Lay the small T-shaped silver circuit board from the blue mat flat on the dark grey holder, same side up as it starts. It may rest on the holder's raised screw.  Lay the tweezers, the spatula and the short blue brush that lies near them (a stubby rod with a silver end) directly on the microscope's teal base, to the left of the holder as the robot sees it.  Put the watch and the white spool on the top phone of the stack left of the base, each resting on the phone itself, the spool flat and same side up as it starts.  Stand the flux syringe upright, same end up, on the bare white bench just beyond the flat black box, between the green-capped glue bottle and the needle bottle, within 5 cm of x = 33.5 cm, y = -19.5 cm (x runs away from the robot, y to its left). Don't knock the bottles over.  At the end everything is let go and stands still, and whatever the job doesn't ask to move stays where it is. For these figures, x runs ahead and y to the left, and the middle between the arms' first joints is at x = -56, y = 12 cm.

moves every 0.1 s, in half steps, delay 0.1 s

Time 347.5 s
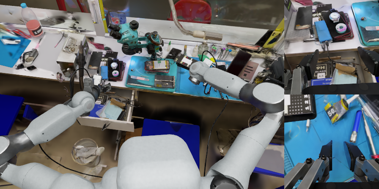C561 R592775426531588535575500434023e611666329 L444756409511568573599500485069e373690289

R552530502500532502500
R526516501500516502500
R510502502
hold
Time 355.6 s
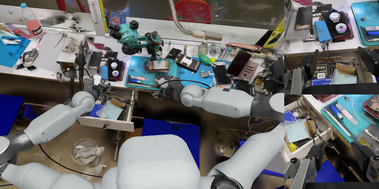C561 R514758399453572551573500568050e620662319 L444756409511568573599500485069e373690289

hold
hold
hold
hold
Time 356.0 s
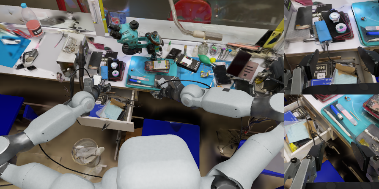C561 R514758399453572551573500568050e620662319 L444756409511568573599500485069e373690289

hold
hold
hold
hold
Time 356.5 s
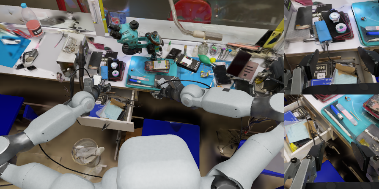C561 R514758399453572551573500568050e620662319 L444756409511568573599500485069e373690289

done
